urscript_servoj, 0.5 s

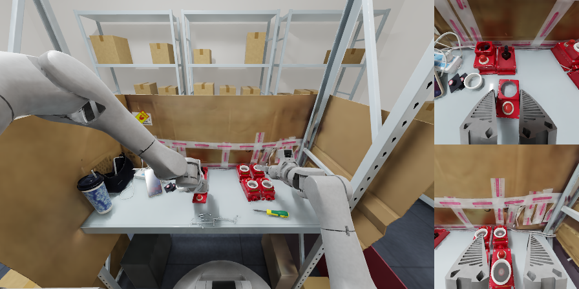R joints -71 -2 2 -130 2 -69 2, 500 -249 146, 87 0 -50, 0 -100 0, 119. L joints -39 22 151 -114 -150 -24 38, 445 117 37, 57 -1 -82, -1 -100 0, 68. Base. Camera -117 26 618, 88 0 -48, 0 -100 0
servoj([-1.2353, -0.0334, 0.0435, -2.2690, 0.0271, -1.2043, 0.0288]) # right
rq_move(3) # right
servoj([-0.6859, 0.3891, 2.6277, -1.9910, -2.6232, -0.4210, 0.6705]) # left
rq_move(110) # left
set_base([0.000, 0.000, 0.0000])

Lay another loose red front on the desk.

servoj([-0.8082, 0.4208, 2.5894, -1.9754, -2.6828, -0.2788, 0.6716]) # left
set_base([0.000, 0.000, -0.0002])
